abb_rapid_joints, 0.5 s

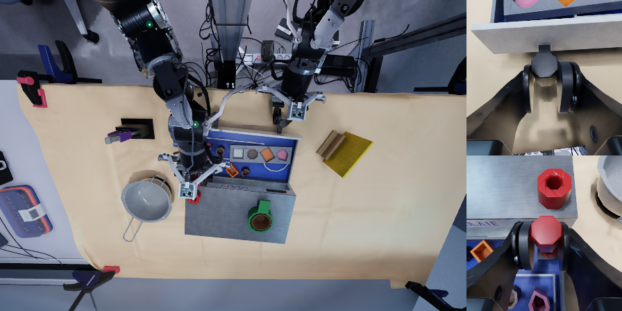R joints 4 2 -24 105 -6 -31 -53, 368 -98 111, 84 -10 -54, -12 -99 0, 22. L joints 27 -23 26 112 -9 25 18, 226 122 39, 86 -11 -50, -12 -99 0, 21. Camera 148 1 553, 32 -2 -95, 0 100 -2
T_ROB_R: MoveAbsJ [4.5,1.8,-24.1,104.7,-6.1,-31.2,-52.9], vmax, fine, tool0;
T_ROB_R: g_MoveTo 21.7;
T_ROB_L: MoveAbsJ [27.5,-23.1,25.6,112.0,-9.0,24.6,18.1], vmax, fine, tool0;
T_ROB_L: g_MoveTo 20.8;

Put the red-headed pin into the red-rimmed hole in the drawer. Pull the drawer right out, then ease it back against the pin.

T_ROB_R: MoveAbsJ [2.0,1.9,-24.0,103.1,-4.8,-31.2,-48.3], vmax, fine, tool0;
T_ROB_R: g_MoveTo 8.9;
T_ROB_L: MoveAbsJ [27.5,-22.8,25.6,112.5,-8.4,25.1,18.6], vmax, fine, tool0;
T_ROB_L: g_MoveTo 8.4;
